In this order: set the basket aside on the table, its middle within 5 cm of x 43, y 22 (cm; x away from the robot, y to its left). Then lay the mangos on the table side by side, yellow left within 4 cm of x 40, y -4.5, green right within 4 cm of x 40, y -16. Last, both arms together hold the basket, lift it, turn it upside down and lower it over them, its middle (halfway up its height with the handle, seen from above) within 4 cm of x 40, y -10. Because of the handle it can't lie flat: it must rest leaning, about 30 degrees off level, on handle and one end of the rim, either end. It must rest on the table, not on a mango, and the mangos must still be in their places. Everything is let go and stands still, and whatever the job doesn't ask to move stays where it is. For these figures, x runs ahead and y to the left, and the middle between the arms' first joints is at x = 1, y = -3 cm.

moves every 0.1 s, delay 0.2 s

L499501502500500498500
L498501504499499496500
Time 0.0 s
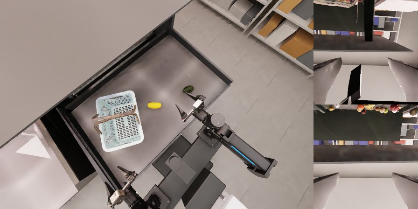C576 R530655294428506569430497428084 L444655202424507565435507424084

L496501509499498491500
L493499513499496488500
L491501520499494485500
L489503524499492483500
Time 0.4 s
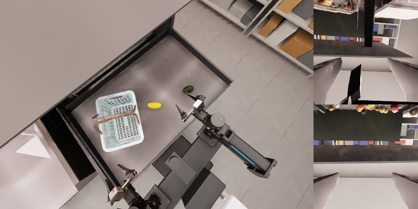C576 R530655294428506569430497428084 L443657205425517564437509423084

L488504528498490483494
L488504530498490484494
L489505532498489484494
L490507532498489484500
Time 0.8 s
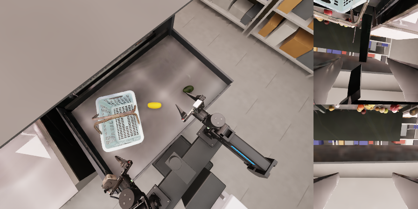C576 R530655294428506569430497428084 L440660215426537556446517417081

L491509532498488485500
L492511531497488485500
L493512531497488485500
L493513530497487485500
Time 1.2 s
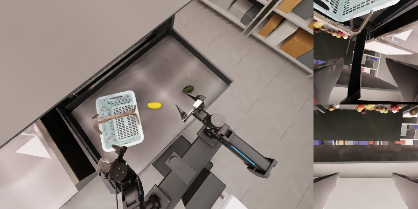C576 R530655294428506569430497428084 L436662228428554544461522410077

L494514530496487486494
L494515529495487486494
L495516529495488486495
L495516528495488486500
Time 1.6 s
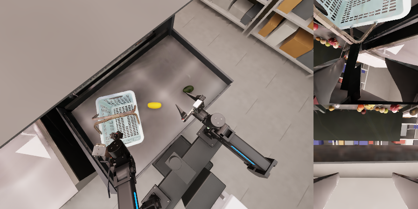C576 R530655294428506569430497428084 L432666242434568531479523405073

L497517529496489486500
L498517529496489487500
L498518529496489487500
L498518529496490488500
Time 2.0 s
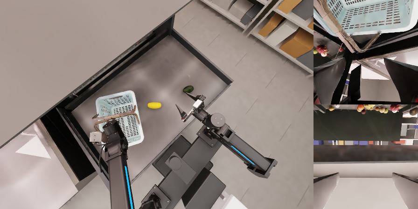C576 R530655294428506569430497428084 L429671254443579519496521402070

L500514515497493492500
L501514512497494493494
L500513516497493492494
L500515517497493492500
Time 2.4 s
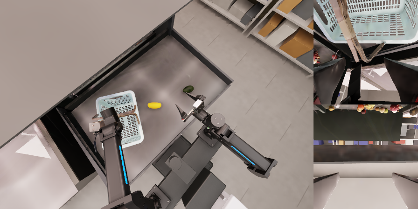C576 R530655294428506569430497428084 L428675265451586512508518402069

L502513506497495494500
L501511504497496496500
L500510507498496496500
L500512507498496496500
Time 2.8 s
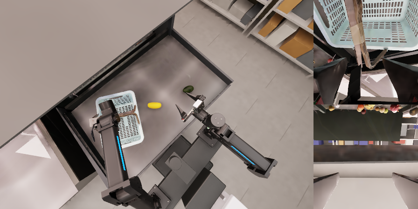C576 R530655294428506569430497428084 L427678271457590508516517403065

L501511503497496496500
L500510503497496496500
L501509501497497497500
L501510500497497497500
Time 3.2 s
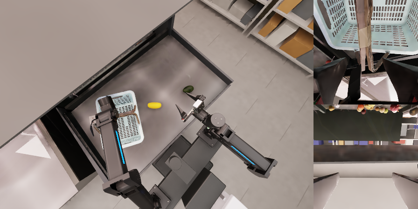C576 R530655294428506569430497428084 L426679274460591507521516404065

L501510502497497497500
L501511502498498497500
L501510498497498498500
L501507497497499499500
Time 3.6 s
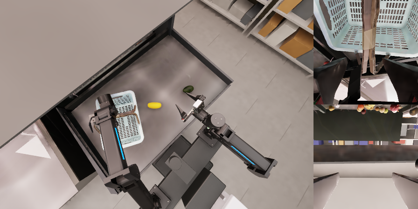C576 R530655294428506569430497428084 L426680276462592506524515404065

L501507497
L501507497
L500507497
L500504497
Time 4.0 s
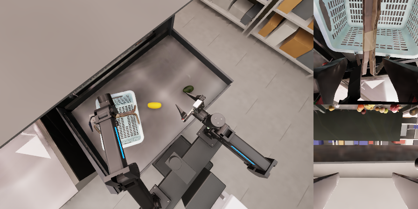C576 R530655294428506569430497428084 L426681276463593505525515404065

L500502498
hold
hold
L500506500
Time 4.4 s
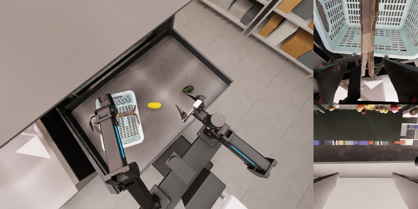C576 R530655294428506569430497428084 L427682276464593503525513404065

L501512500
L501521501
L501526502
L498525503502501500495
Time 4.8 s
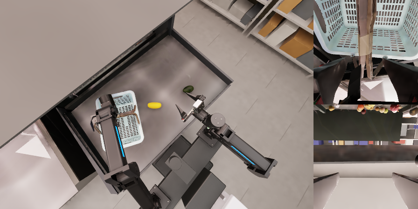C576 R530655294428506569430497428084 L427685275464593502525512404065

L496523504502501500495
L495516505
L495512503
L498506502501500500460
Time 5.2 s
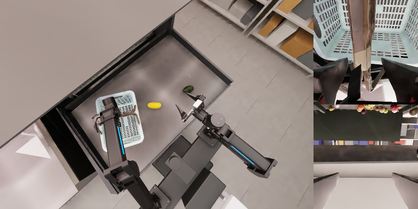C576 R530655294428506569430497428084 L426694275463593502525512404061

L499503502501500499460
L500501501501501499460
L501501500500501499473
L501502499500501499474
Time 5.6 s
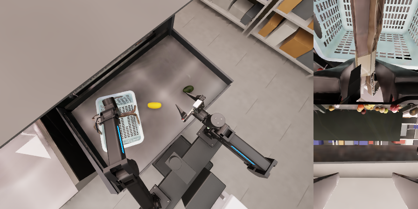C576 R530655294428506569430497428084 L425696276463593503525514404028

L501502499500500499474
hold
L501491500
L501481500
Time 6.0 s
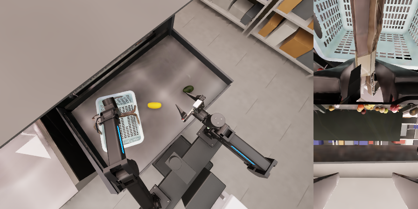C576 R530655294428506569430497428084 L425696276463593504525514404028

L501473499
L499467501
L496473503502500503490
L495480505503500504490
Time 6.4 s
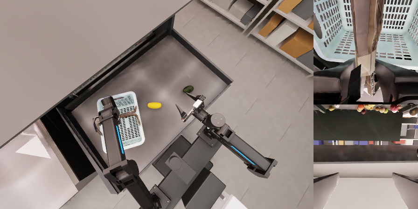C576 R530655294428506569430497428084 L427693275467594501525510404028

L495487504502500504490
L495487504502500504490
L495487504502500504490
L495487504502500504490
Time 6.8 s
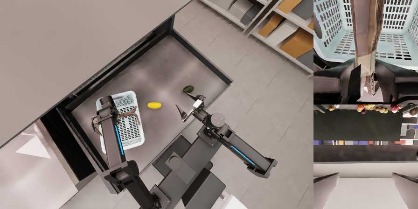C576 R530655294428506569430497428084 L427690275467594501525510404028

L496489503502499504490
L497492502501500503490
L498495502
L499498502
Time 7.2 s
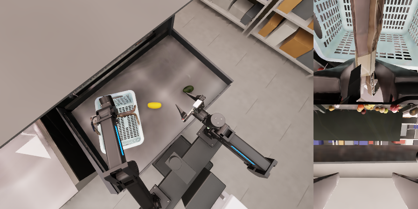C576 R530655294428506569430497428084 L426688275465594502525511404028

hold
hold
hold
hold
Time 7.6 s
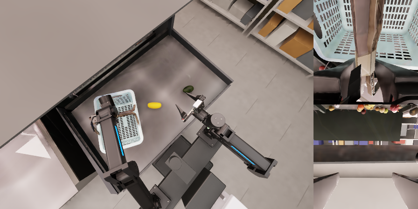C576 R530655294428506569430497428084 L425687276464593503524512404028

L499499495500497500490
L498498490500495500490
L495495479500489500490
L492493470500484500490
L489492464500481500490
L489492462500480500490
